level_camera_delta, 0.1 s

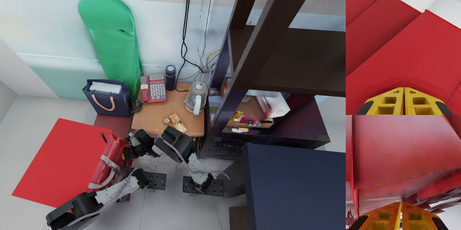R -246 969 256, -87 42 -27, 34 90 29, 0. L -480 965 11, -36 53 77, -65 -73 20, 0. Camera 986, 2 88 47, 100 -2 0

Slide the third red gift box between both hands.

R479484528509503505500 L506492530507501495500
